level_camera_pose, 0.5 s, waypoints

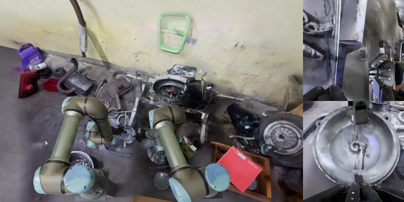R -144 1532 548, -71 70 8, 11 0 99, 0. L -235 1473 561, 81 59 5, 59 -81 -6, 54. Camera 1547, 0 85 52, 100 0 0
R464883387429570508511500599000 L441868390581559505559419494054

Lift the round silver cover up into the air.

L443869390580560499560420494053
